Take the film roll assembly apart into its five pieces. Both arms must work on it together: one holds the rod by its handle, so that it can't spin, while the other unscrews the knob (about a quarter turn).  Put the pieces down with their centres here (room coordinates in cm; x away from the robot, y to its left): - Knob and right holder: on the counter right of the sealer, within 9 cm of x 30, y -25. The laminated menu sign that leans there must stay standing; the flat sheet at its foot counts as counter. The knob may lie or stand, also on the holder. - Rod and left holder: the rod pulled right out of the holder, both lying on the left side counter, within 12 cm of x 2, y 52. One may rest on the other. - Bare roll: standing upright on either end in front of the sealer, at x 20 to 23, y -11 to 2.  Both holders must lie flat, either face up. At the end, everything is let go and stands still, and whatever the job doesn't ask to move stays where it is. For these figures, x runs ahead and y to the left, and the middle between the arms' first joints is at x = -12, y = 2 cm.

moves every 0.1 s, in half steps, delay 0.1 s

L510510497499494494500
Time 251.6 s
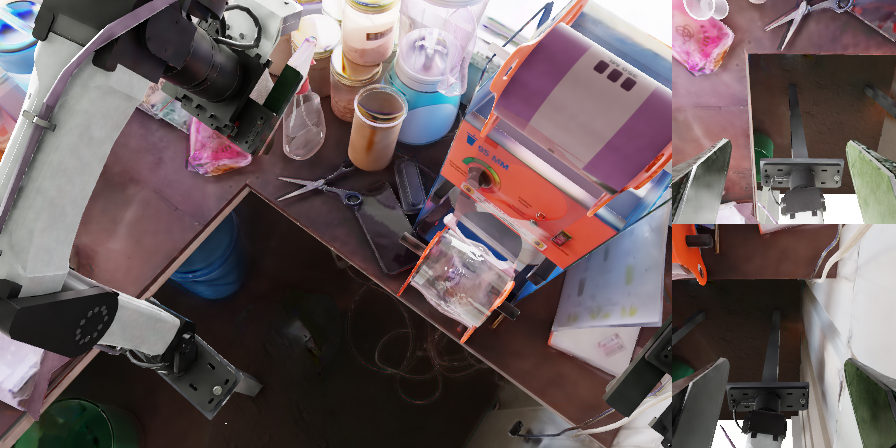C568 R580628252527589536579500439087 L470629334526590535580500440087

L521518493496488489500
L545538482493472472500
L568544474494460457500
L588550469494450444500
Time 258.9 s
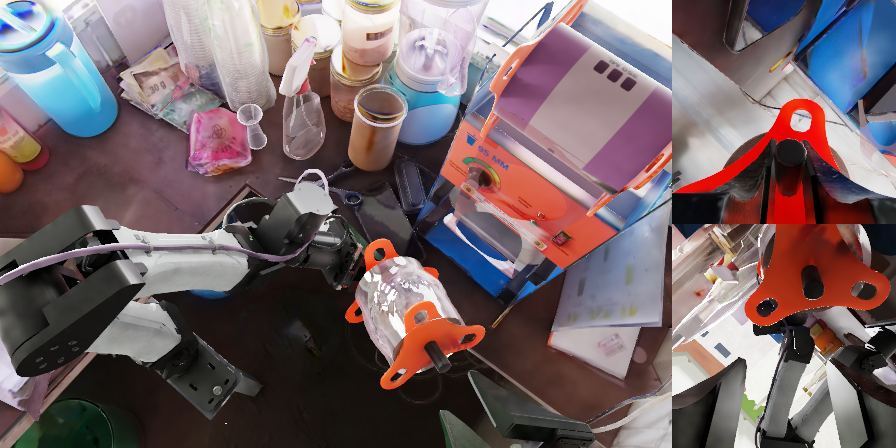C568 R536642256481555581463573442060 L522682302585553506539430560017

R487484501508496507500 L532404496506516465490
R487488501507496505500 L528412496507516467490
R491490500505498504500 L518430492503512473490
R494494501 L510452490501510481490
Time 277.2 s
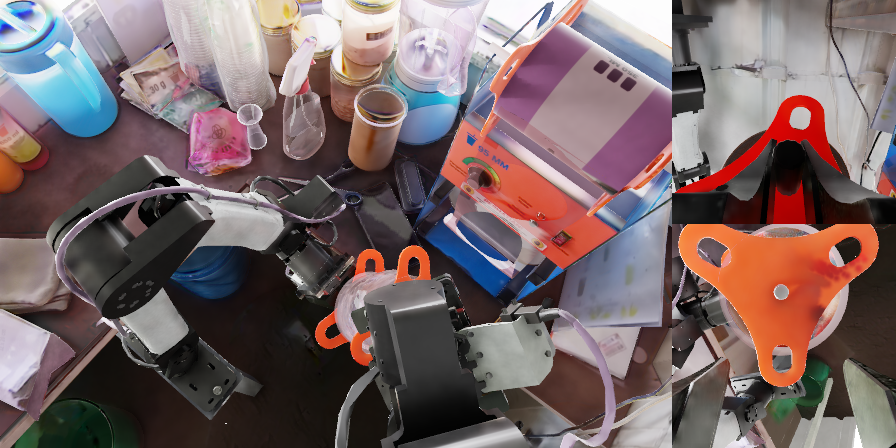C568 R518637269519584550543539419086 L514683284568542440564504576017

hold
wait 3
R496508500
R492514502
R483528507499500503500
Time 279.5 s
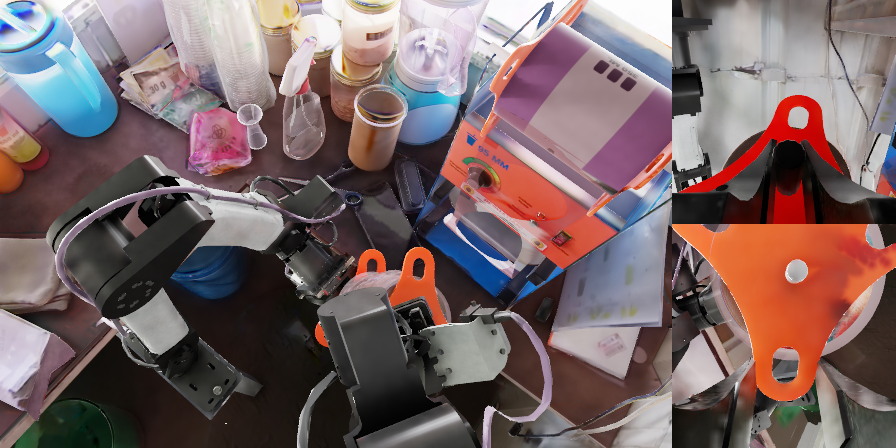C568 R511646271517583553543542420043 L514683284568543441564504577017

R513476486499496498490 L499496498
R521460479499494498490 L499496498
R527442474501490497490 L499496498
R534428467501490497490
R537422463503488496490
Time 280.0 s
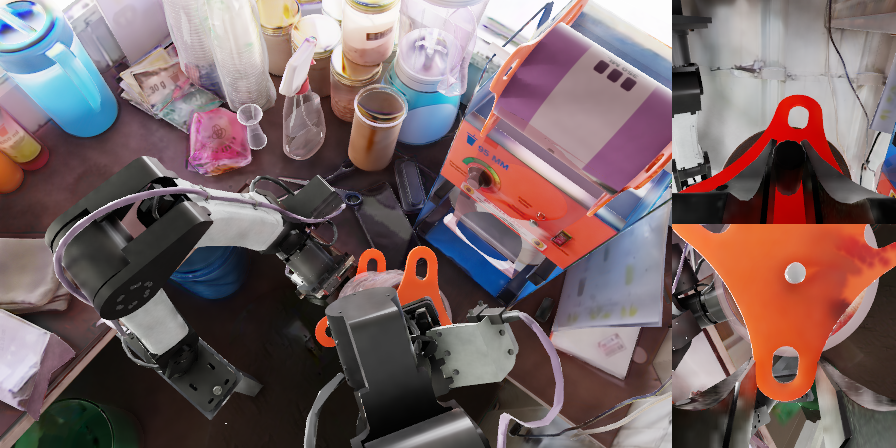C568 R513642270517583553543542421042 L514683284568543441564504577017

R534424463503488496490
R541438463499484494490
R548448464496482493490
R560472464491476489490
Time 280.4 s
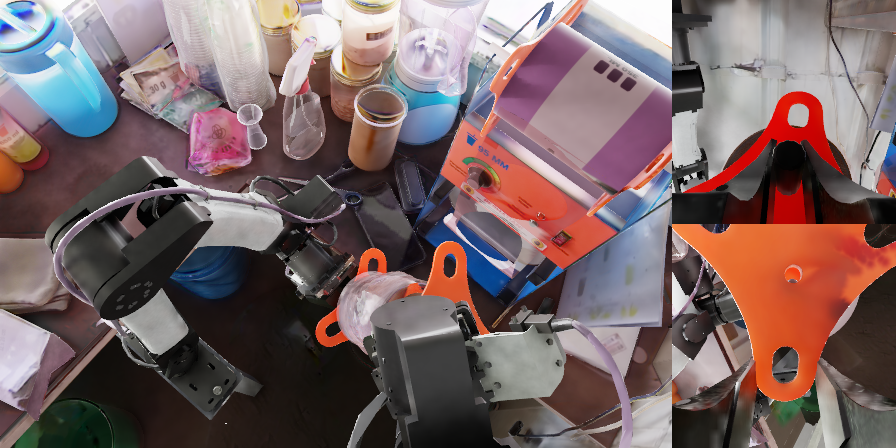C568 R520632268518581556545544422042 L514683284568542441564504577017

R568490466489472488490
R566500470488468486490
R563506474488464486490
R559514479488462486490
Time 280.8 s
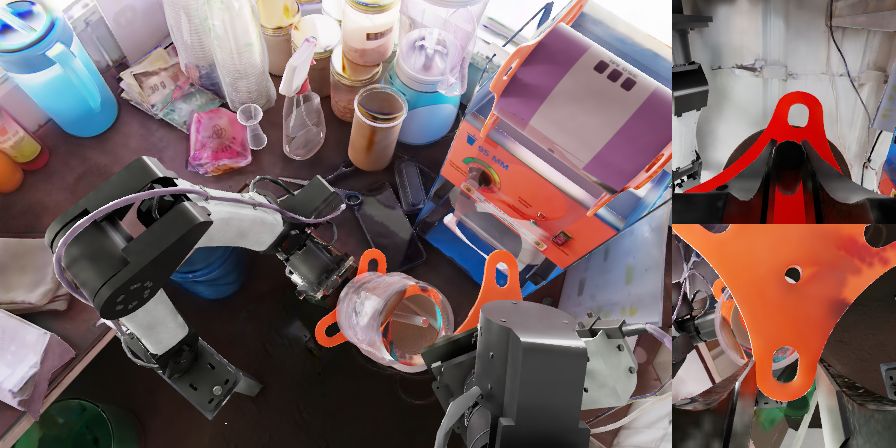C568 R534631264522582552549537421042 L514683284568542441564503576017

R564520483489460485490
R541514491494464490490
R538518495498462488490
R541526495499460487490
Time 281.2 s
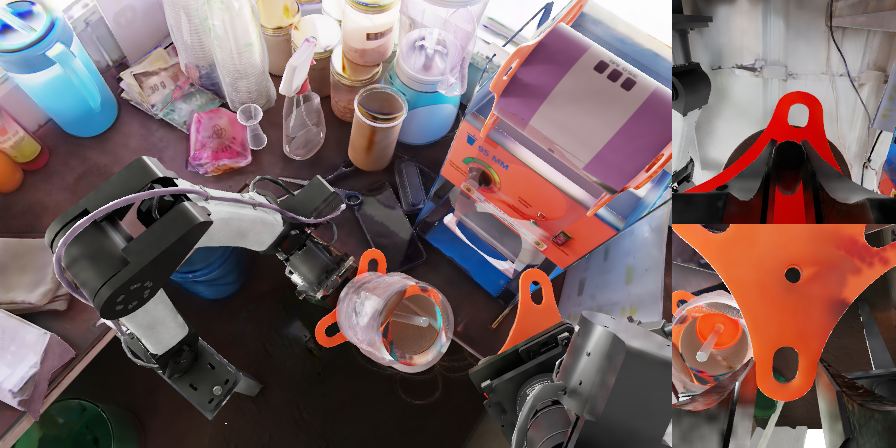C568 R545635260523585547558527423042 L514683284568542441564503576017

R554538490498460485490
R537518497505466488490
R530520500507462487490
R530528497510458485490
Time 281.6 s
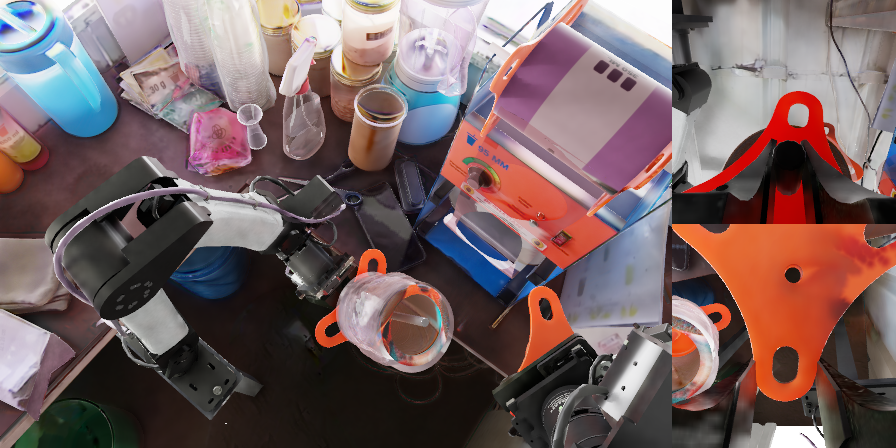C568 R553643256522587544566519428042 L514683284568542441564503576017

R541544487507458484490
R532530496508464486490
R533528502509460483490
R536532503511458482490
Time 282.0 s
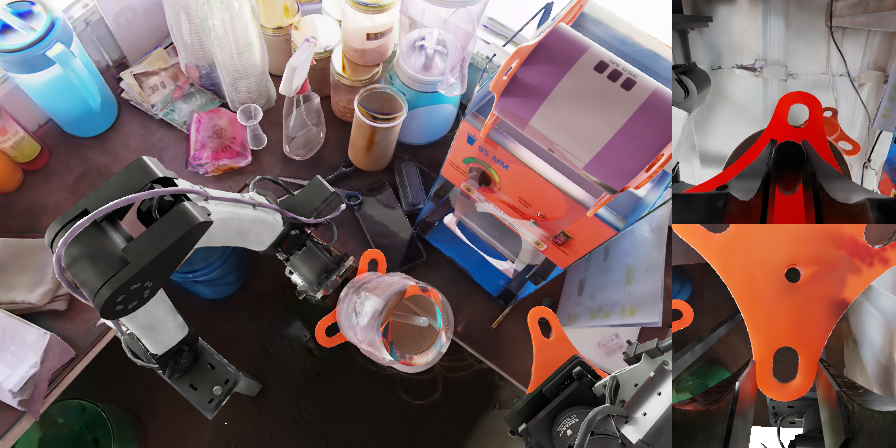C568 R559652252521588544575514435042 L514683284568542441564503576017

R543544492510458481490
R534530499509462483490
R537528505511460482490
R542530506513460482490
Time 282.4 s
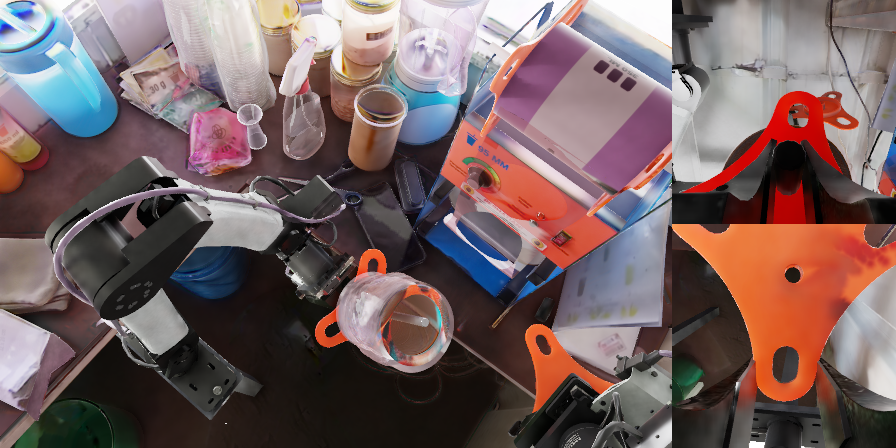C568 R565661247520588544583509444042 L514683284568542441564503576017

R549546498510460481490
R537532505509464483490
R537536521512466484490
R541544532513468486490
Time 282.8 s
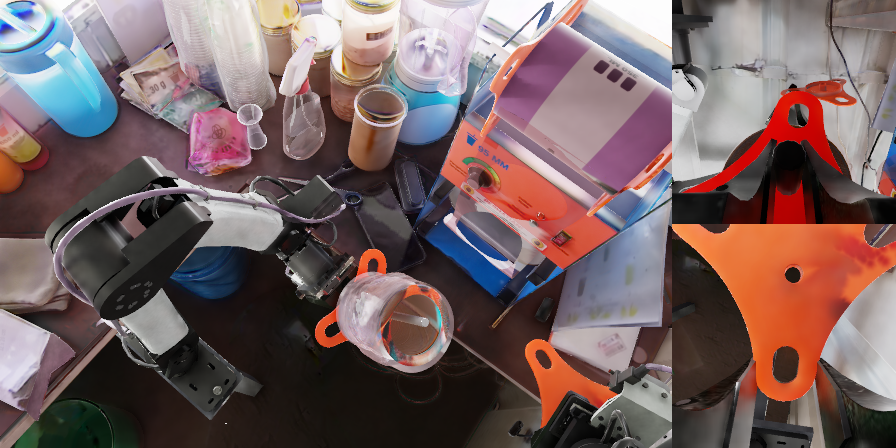C568 R571670244521587545589503454042 L514683284568542441564503576017

R545562532510472490490
R546564541511478491490
R547558552513482490490
R543548556516486491490
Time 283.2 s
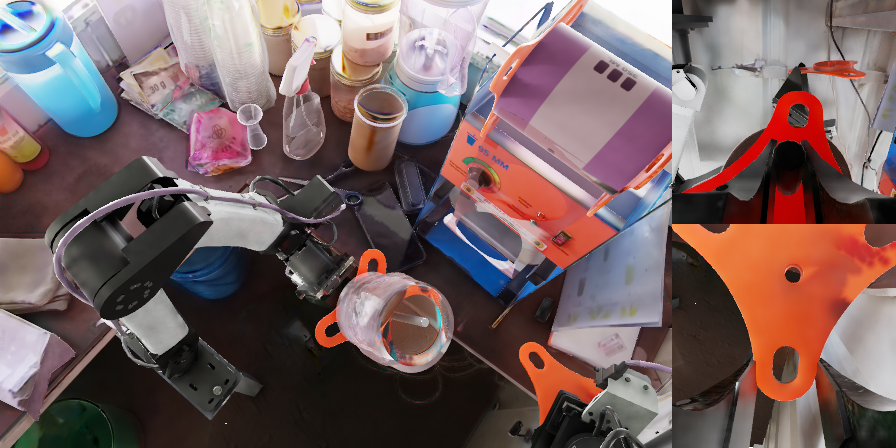C568 R575682245518587545592501461042 L514683284568542441564503576017

R536534553516488491490
R530526545514488492490
R522522543515488494490
R516522537511490496490
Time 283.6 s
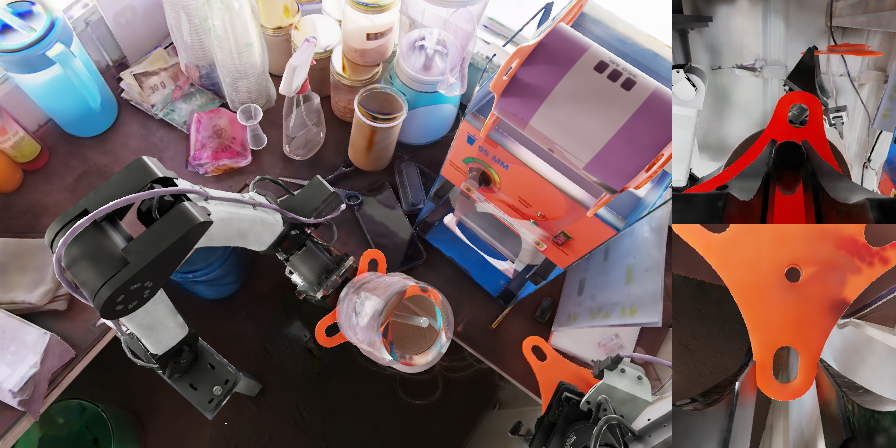C568 R580690248520586547592499461042 L514683284568542441564503576017

R511520533511490499490
R509514532511490499490
R508512527511490499490
R505508525509490500490
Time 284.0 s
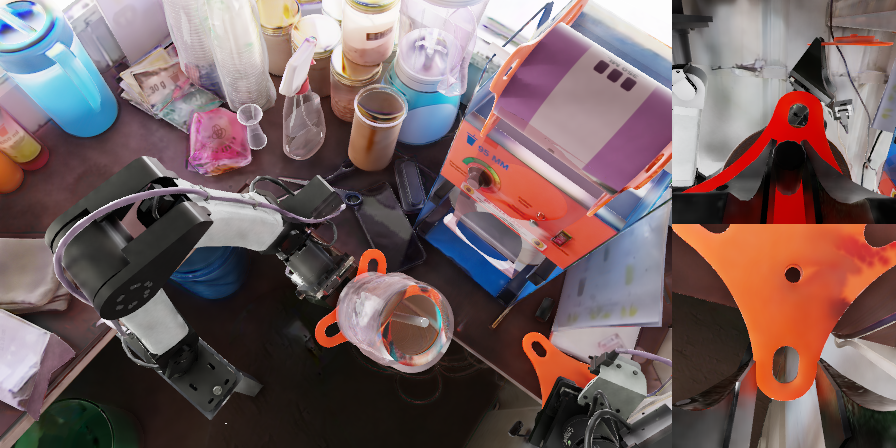C568 R582694250521585548593499462042 L514683284568542441564503576017

R502510524510490501490
R501510522508490502490
R498512522508490502490
R498508522508490502490
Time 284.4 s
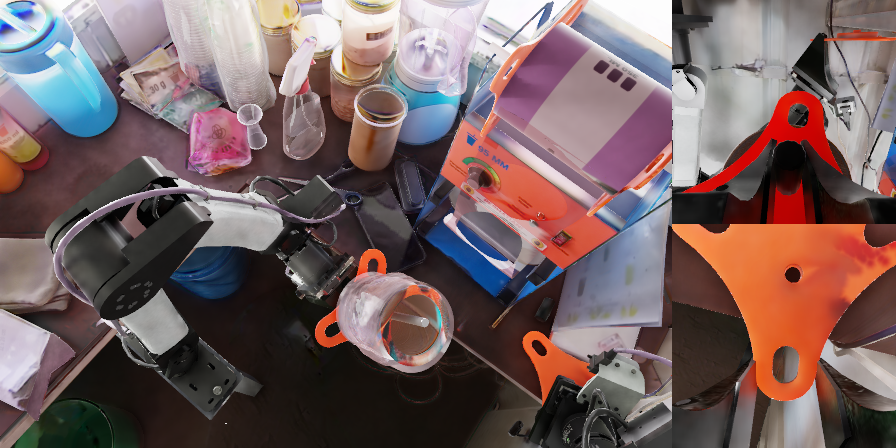C568 R583696251521585548593498462042 L514683284568542441564503576017

R497504520508490502490
R497500520508490502490
R495500519508490502490
R495500519508490502490
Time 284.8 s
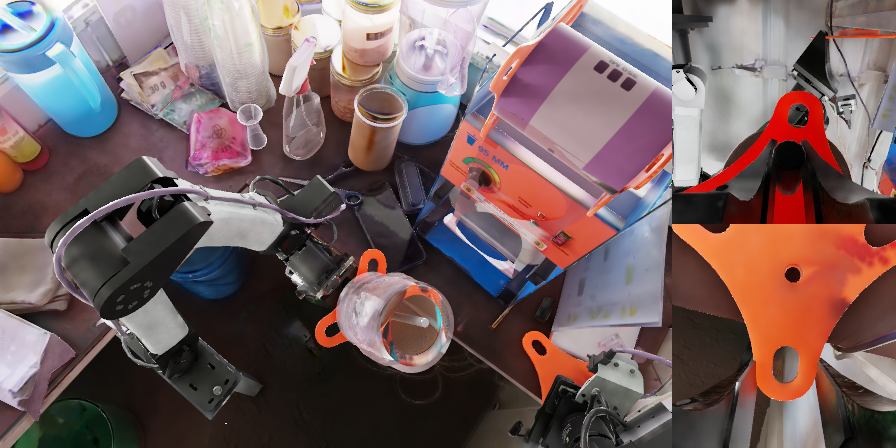C568 R583697251522585549593498462042 L514683284568542441564503576017

R494500517508490502490
R495498516506492503490
R495498512505494502490
R498498508
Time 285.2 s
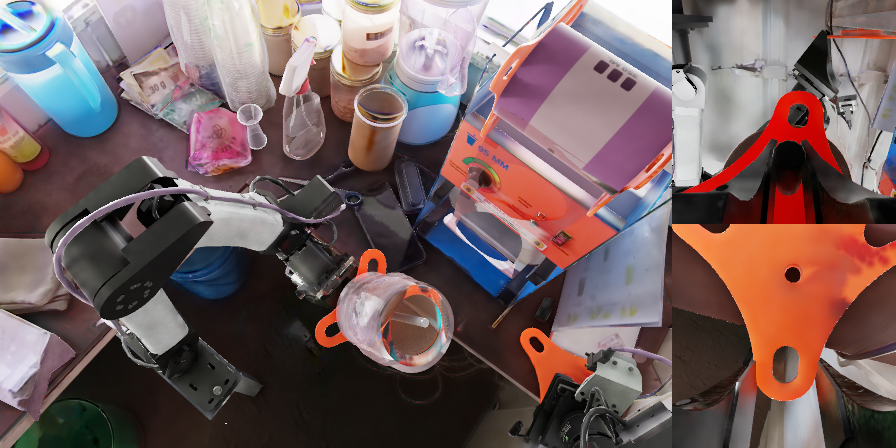C568 R583697253520584551593500464042 L514683284568542441564503576017

R498496505
hold
hold
hold
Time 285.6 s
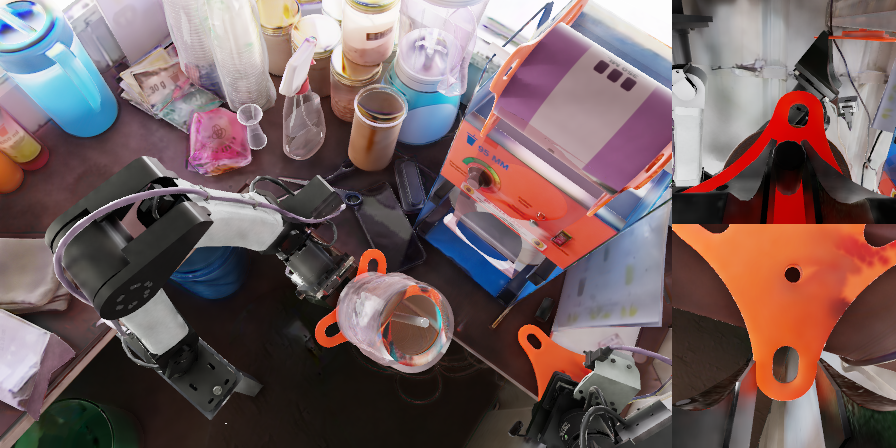C568 R582697254519583552594501466042 L514683284568542441564503576017

hold
R502498499500500500518
R502498499500500500518
R502498499500500500517
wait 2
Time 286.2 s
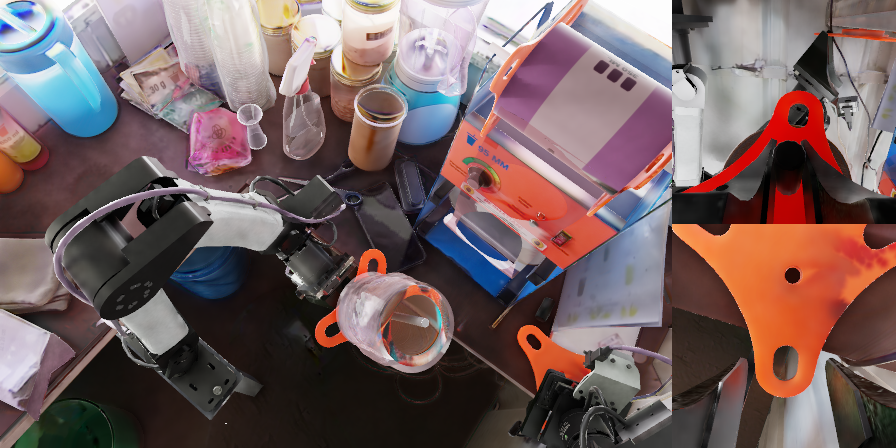C568 R582697254519583552594501466059 L514683284568542441564503576017

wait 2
R498488497
R493476495
R482448492503500501500 L500500500496500497490
R474422490505498502500 L500500500495500496490
R477426492505500502500 L500498500495500496490
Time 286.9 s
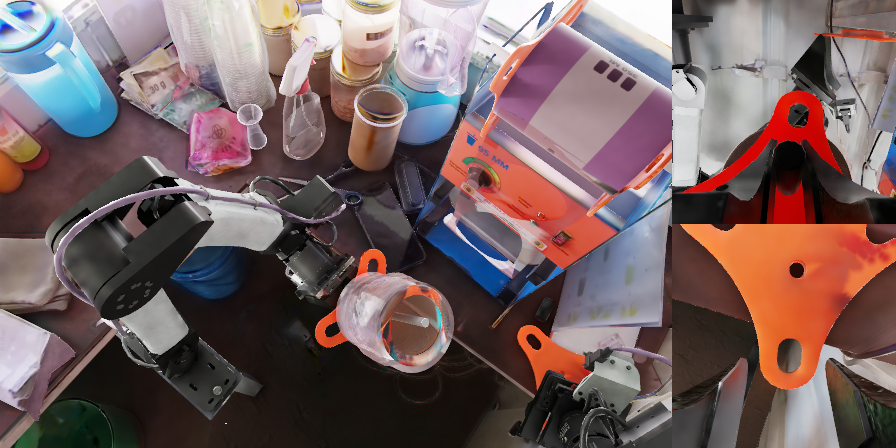C568 R581694253518583553594501466059 L514683283568542440564504576017

R465428494513496507500 L502496499496500493490
R450436496518494515500 L503494501495500491490
R450440496519494514500 L503494501495500491490
R451426502527494515500 L503494501495500491490
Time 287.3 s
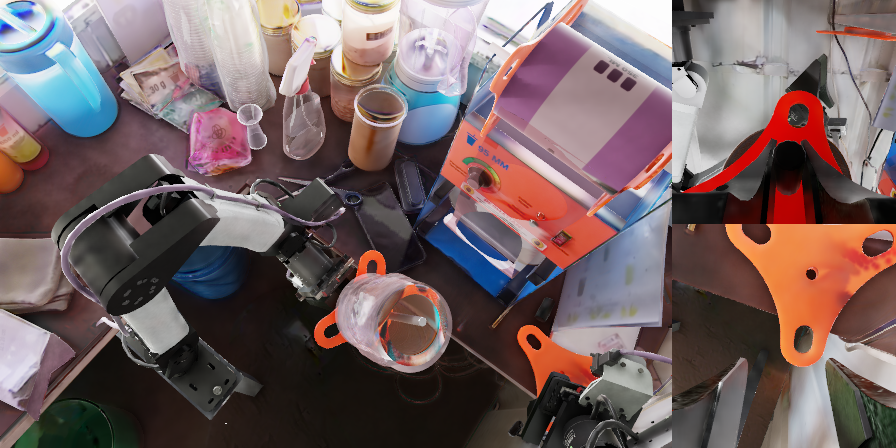C568 R577683254517578560595503469059 L514683283569540439565504576017

R447422507530494517500 L501494502495500491490
R449428508528494517500 L501494502496500493490
R447422511531494519479 L502494503497500495490
R442420512534494520479 L502494503497500495490
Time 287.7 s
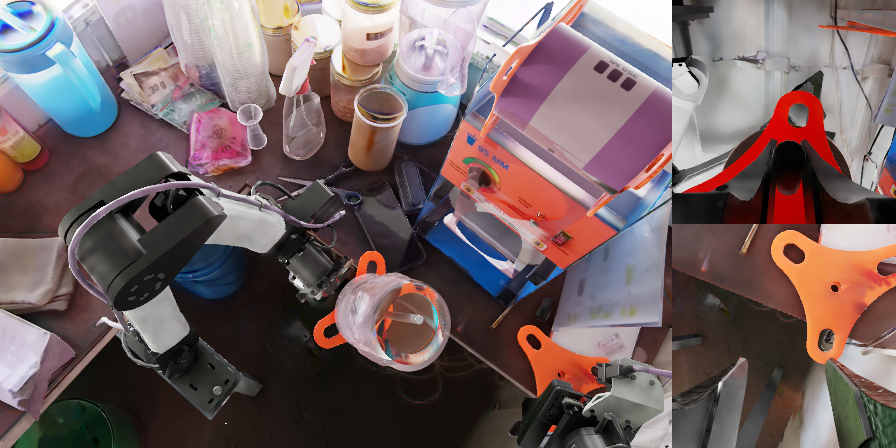C568 R571672255511569571596510475055 L514683283570537438565504576017

R448426509532496521486 L500494504
R444420511534494520500 L499498503
R442416512535492522500
R447422511532494521500
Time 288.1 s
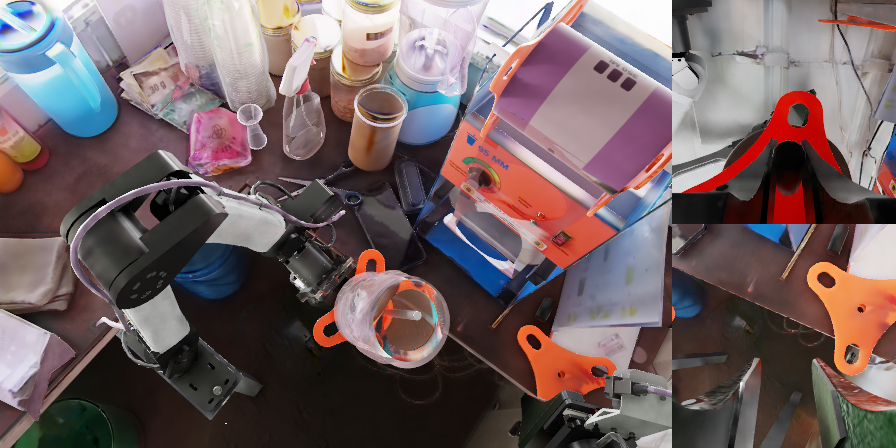C568 R565662257505557582596519481038 L514683283570535438565504576017

R441424521532494521500
R432430531533494523500
R441440530529494518500
R440456545528494517500
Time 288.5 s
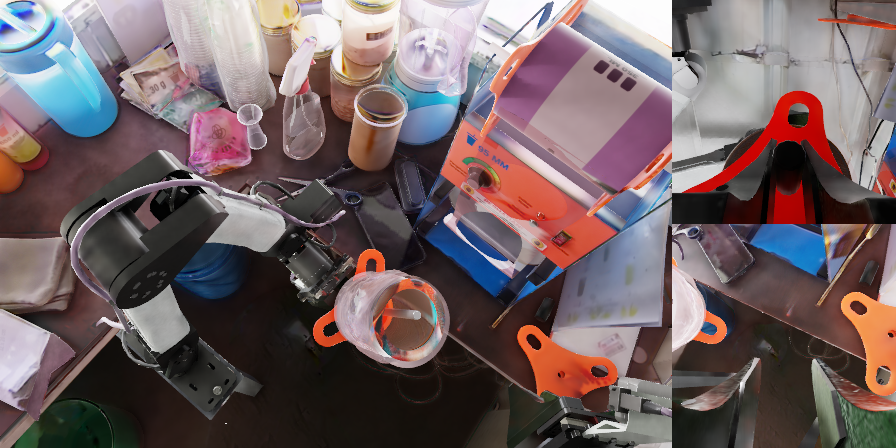C568 R557651260499544590595527488038 L514683283570534438565504576017

R442474555523498517500
R440482565521500518500
R459478562520508512500
R481476556519514510500
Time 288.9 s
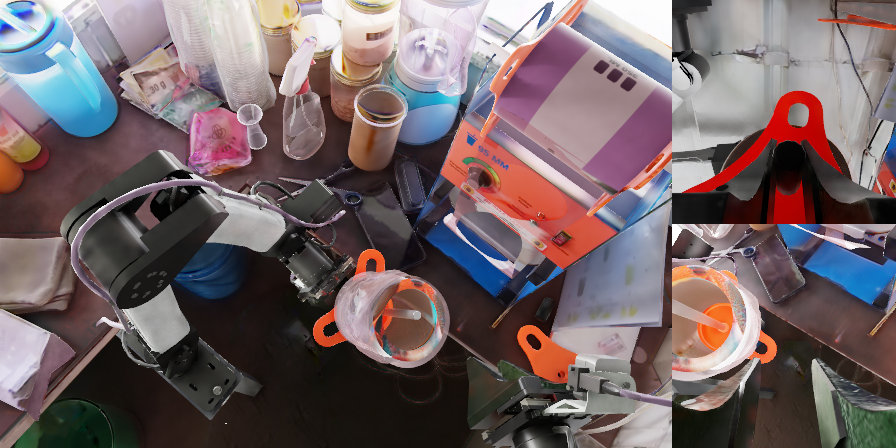C568 R544648268487534593594535501038 L514683283570534438565504576017

R493478550517518506500
R499480544516518505500
R503482537514518504500
R508484530512516505500
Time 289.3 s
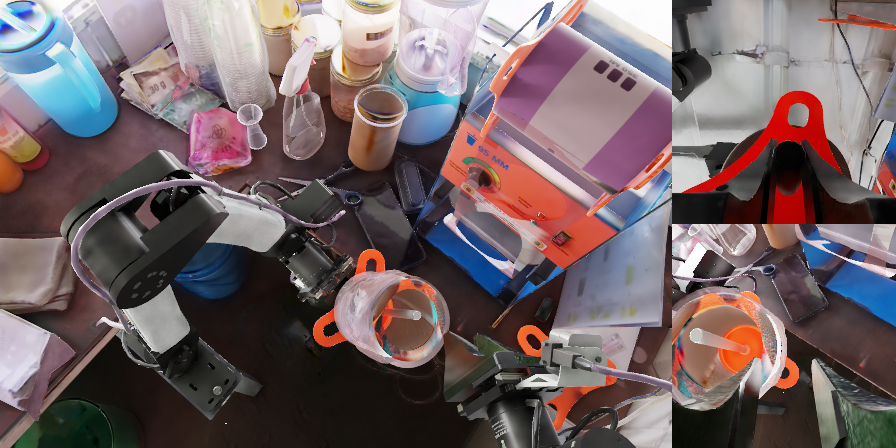C568 R538646274485528595593537504038 L514683283570534438565504576017

R510488526509516504500
R510492522509514504500
R507496521506512503500
R505496522506512503500
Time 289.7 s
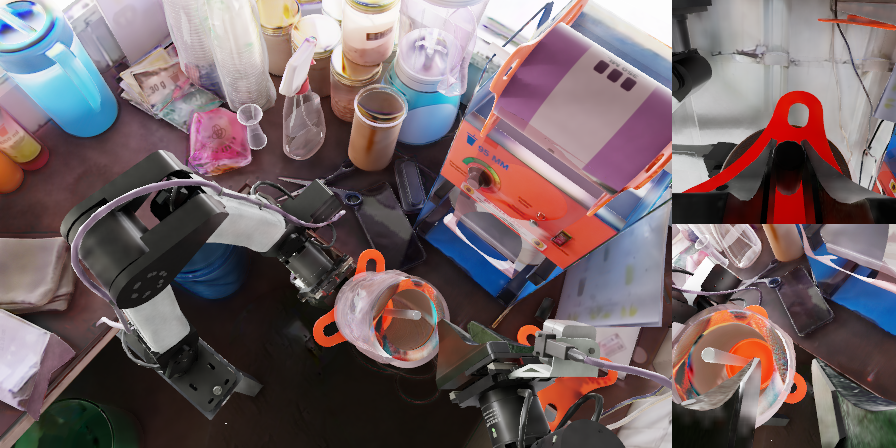C568 R537645277486524596592538504038 L514683283570534438565504576017

R504494523506512503500
R507496517506512503500
R514496513506512503500
R517498509504512503500
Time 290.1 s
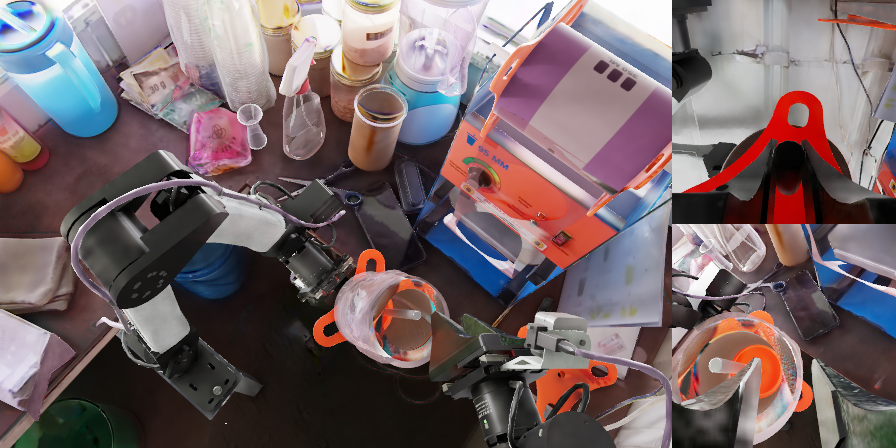C568 R535645279485523596592538505038 L514683283570534438565504576017

R516498507504512503500
R516498507504512503500
R516498507504512503500
R512498505504510503500
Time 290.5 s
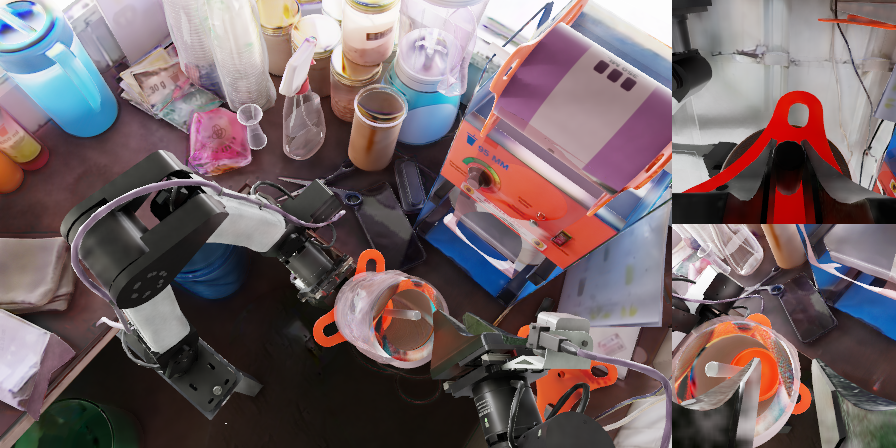C568 R536645280487522597592539503038 L514683283570534438565504576017

R506498503503506501500
hold
hold
hold
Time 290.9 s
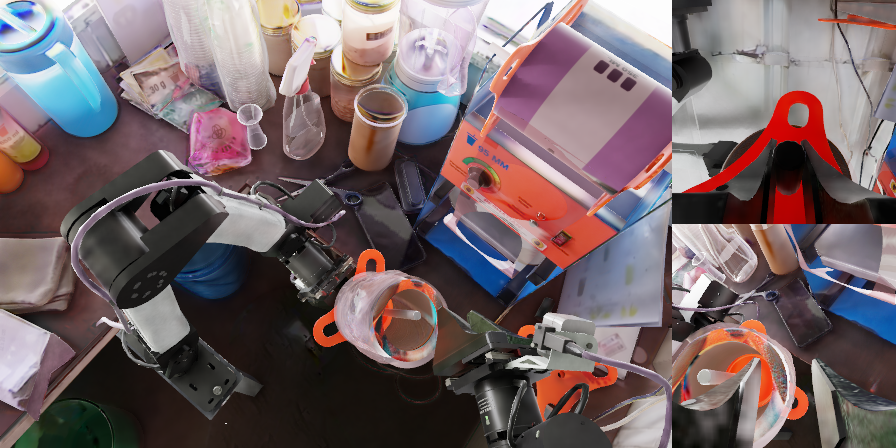C568 R537645280491521597592539500038 L514683283570534438565504576017

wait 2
R495504498
R491508500
R483518503
R481522506
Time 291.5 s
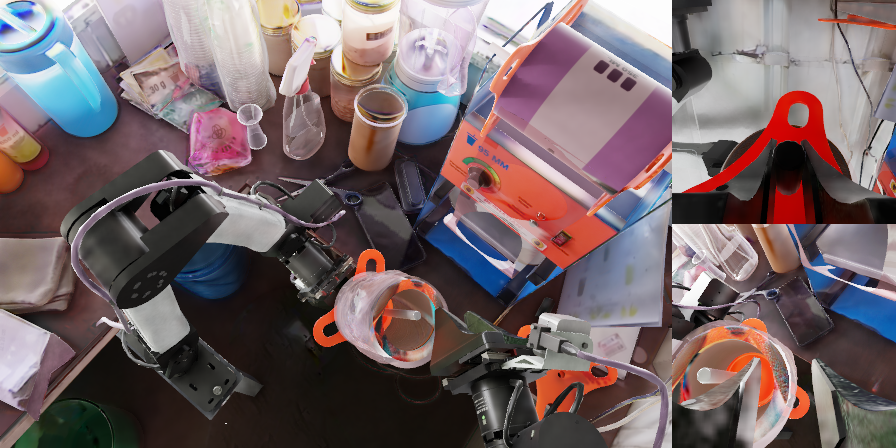C568 R536646280490522597592539501038 L514683283570534438565504576017

R483528510
R489526513
R495516512503504498500
R500510512503504498500
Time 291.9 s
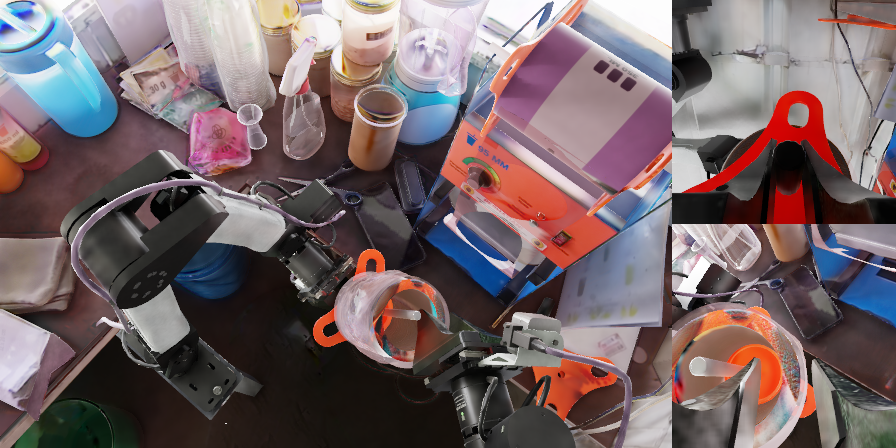C568 R532652281488523597592539502038 L514683283570534438565504576017

R505502509
R507502508
R506500506
R505502504
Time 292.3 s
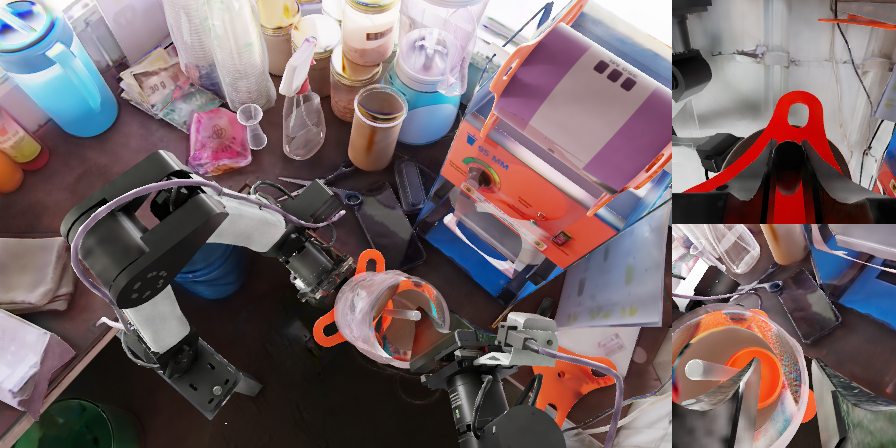C568 R532652282490521597592538502038 L514683283570534438565504576017

R502504503498502501462
R502504503498502501462
R501504502498500501481
R498502501500498500483
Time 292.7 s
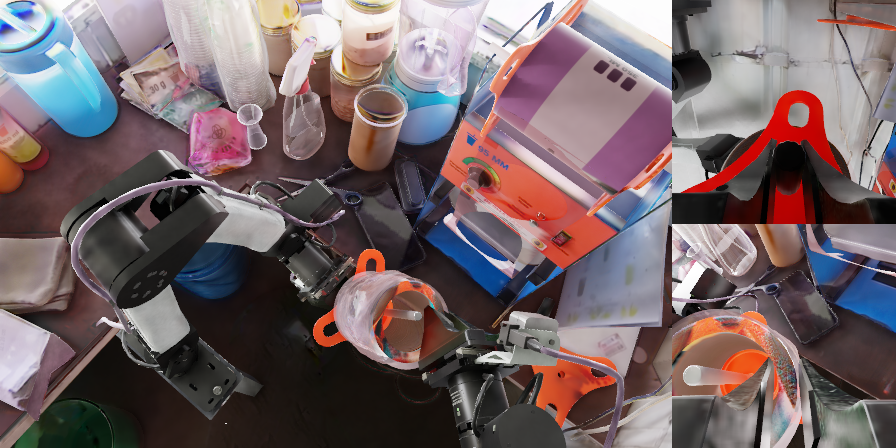C568 R532652282491521597592538500018 L514683283570535438565503576017

R498502501500498500482
R497500499500500500482
R499494498 L500498500
R499490498 L498496501
R500474496 L493496504
R502458495 L490494508
R506430490 L484492511
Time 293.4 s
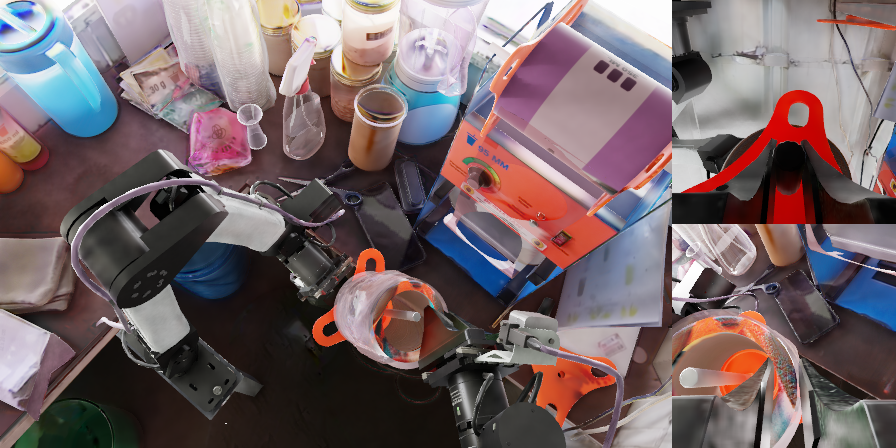C568 R532652282491522597592539500018 L513683283570535438565502576017

R509402488 L478490519
R513380486505500497490 L474492524
R514372483508498498490 L471498518499498507490
R506382485510496497490 L471506509499502510490
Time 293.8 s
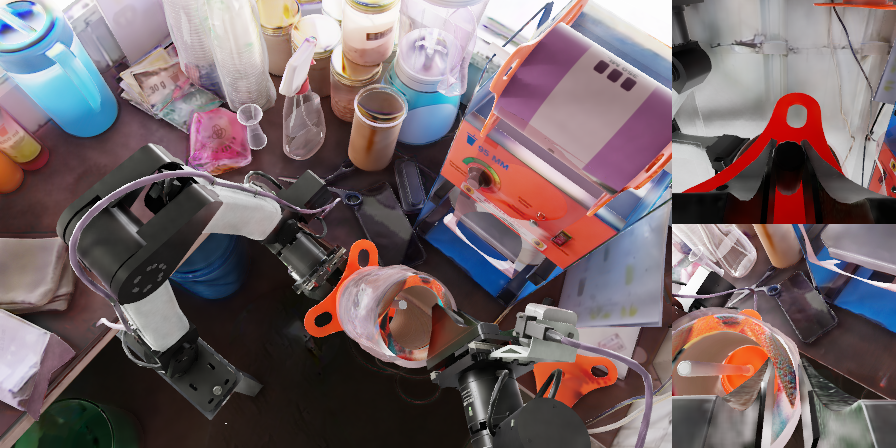C568 R534643281493525596592540496018 L511680287573531439565499576017

R498386485508492498490 L469508506498502513490
R497386483508492498490 L470506508496502514490
R497388483508492498490 L469506506497502515490
R498380480510494497490 L466504505497504515490
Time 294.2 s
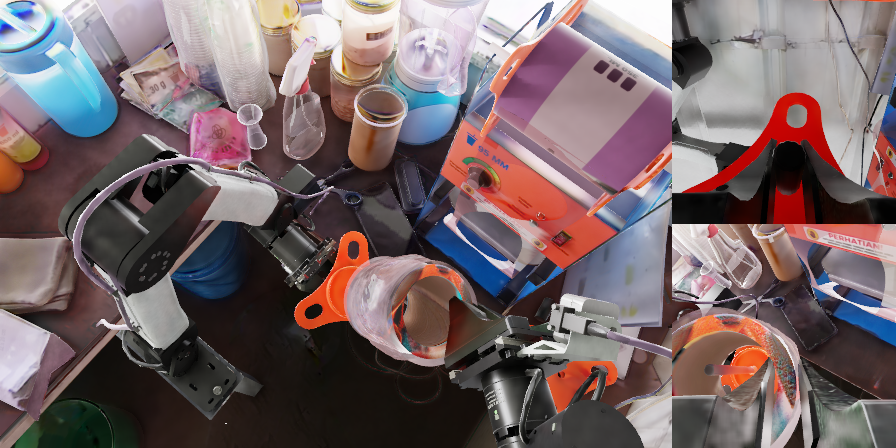C568 R536630280493526596592540496018 L508679289574530440564497577017

R497380479510492497490 L464504506497506515490
R496392481510492497490 L465506503497506515490
R505410481503500494490 L450500505503510521490
R513428482497506490490 L434494509507514526490
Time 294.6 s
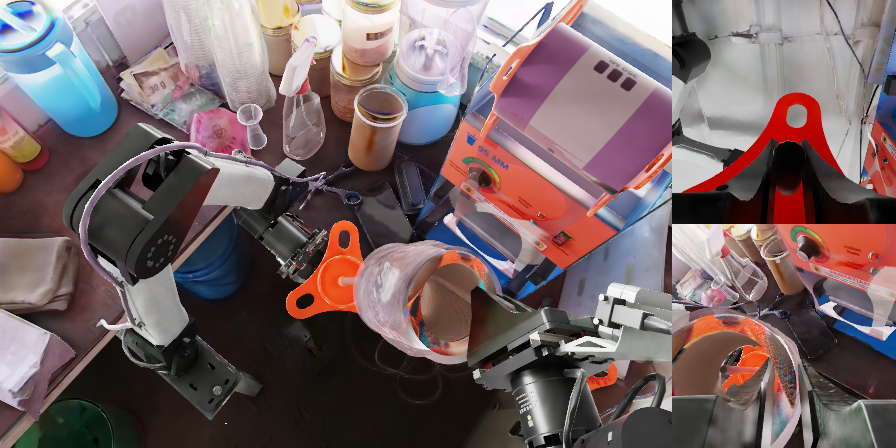C568 R538617279494525597592540495018 L505677293575529441563495578017

R525456484492514486490 L417488516518518531490
R541478487488524482490 L406484511522524536490
R542492488488526482490 L408486494519528538490
R548506492487530480490 L404478492521532538490
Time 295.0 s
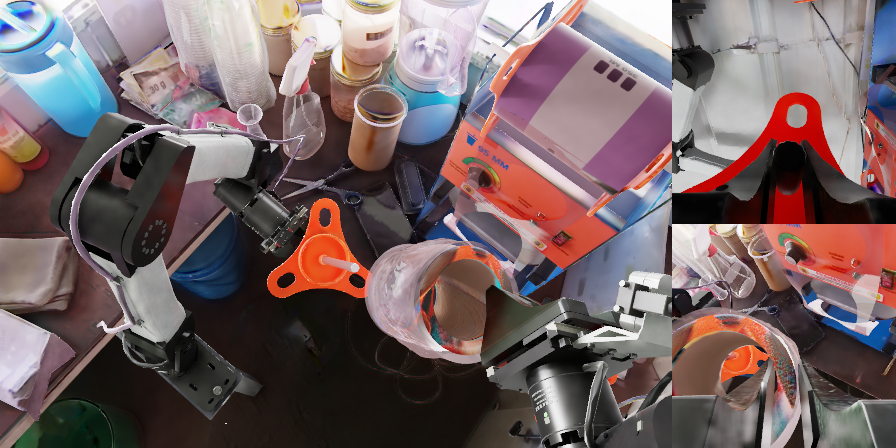C568 R542615278501533594592536486018 L497674301575539446562487577017

R548512492487530477490 L399472495526536538490
R539500492495524478490 L412476490519532535490
R536518494495522480490 L421484485517532534490
R530540497494522481490 L427490479514532533490
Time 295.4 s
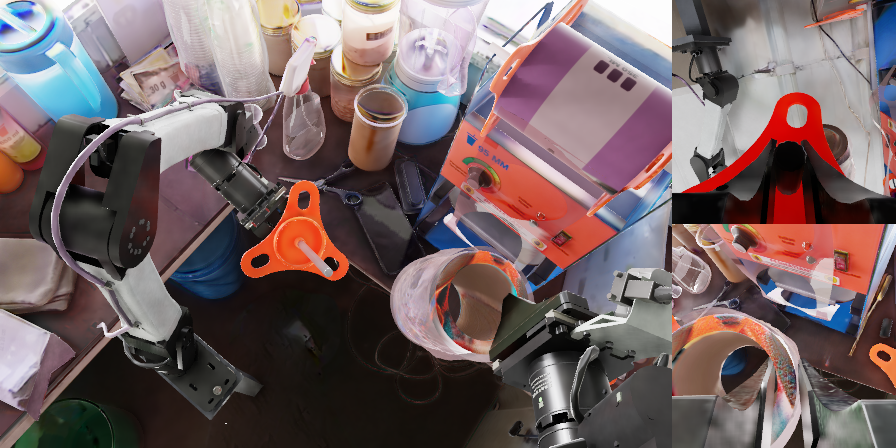C568 R547621278515543589592526472018 L488671307568553450568478570017

R527556499494520481490 L427490488516532532490
R528546501500520479490 L428488494519530530490
R531528503508520477490 L428488494518530529490
R532520508511520475490 L429488492518530529490
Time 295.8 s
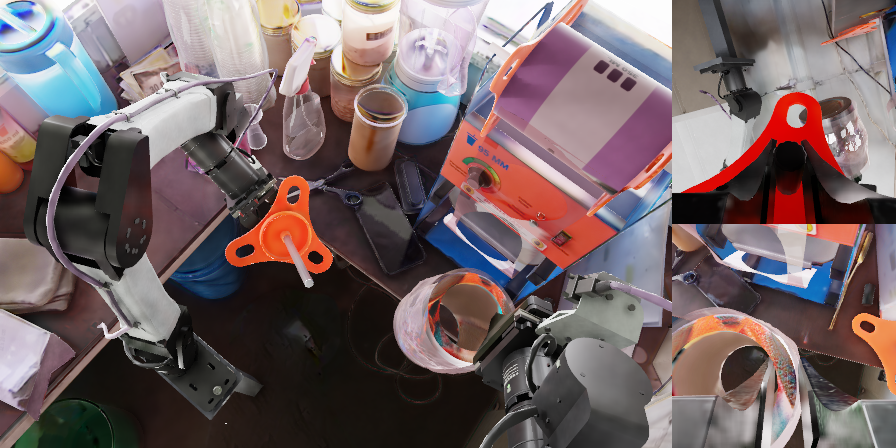C568 R549639276524556580591517461018 L482671311561563452575472560017

R527496512515516478490 L437488485511526528490
R528500514515516478490 L438488487511526528490
R529506516515518478490 L434486489514524529490
R529524516512518480490 L431486495518526529490
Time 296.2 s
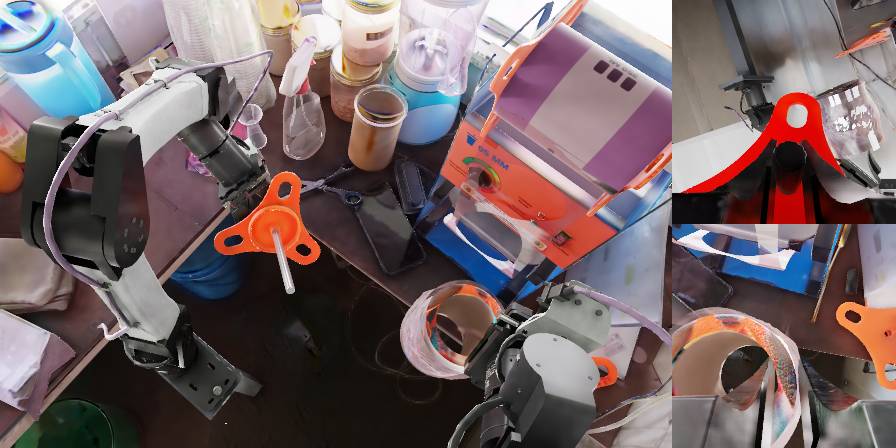C568 R551650276533558575589508455018 L478671315556570456580467550017

R526506513513516482490 L437486489511522528490
R529504527514518483490 L432486492517524530490
R531508542514520483490 L427486497519526530490
R529510543513518486490 L427486497519524530490
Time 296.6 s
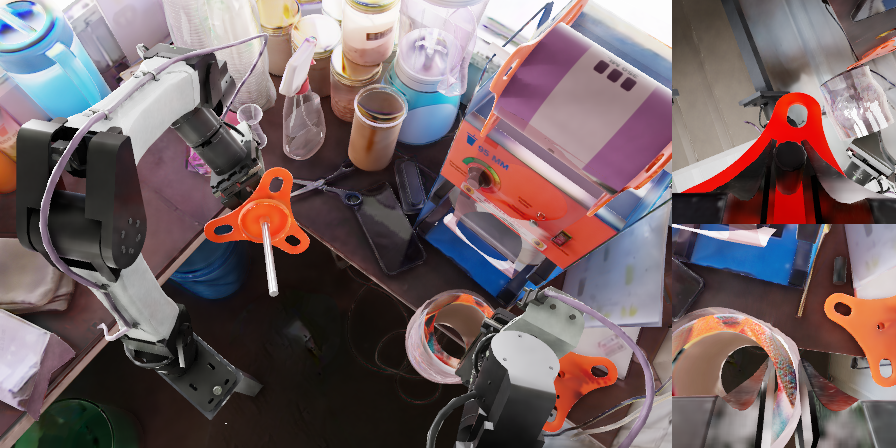C568 R553661276541559570587499450018 L474670319551578463584462538017

R528506555515518489490 L425484501524526530490
R529488564520518491490 L425486501522526531490
R526478570524518494490 L428486501522524531490
R523474565524516494490 L426488502522524531490
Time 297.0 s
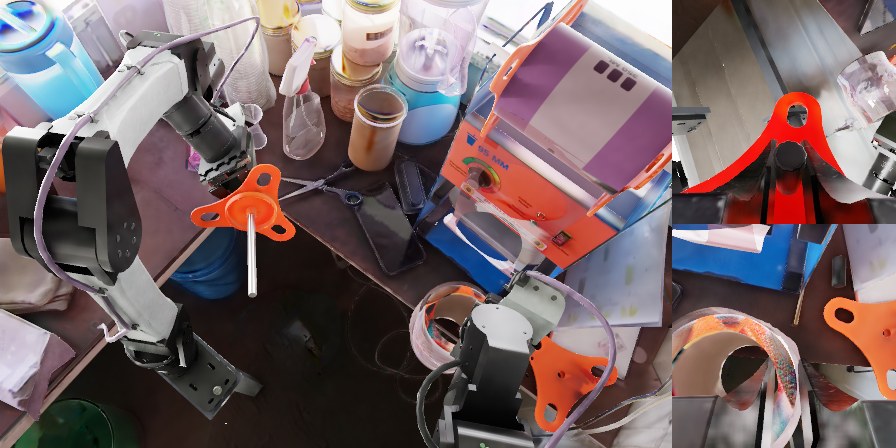C568 R555669281546560565584494447018 L469669324547583471588460527017

R521468557524514494490 L429488501521522529490
R519466551524512494490 L430490502521520529490
R517468543520510495490 L436490501518518529490
R514472533516508496490 L443492500516514528490
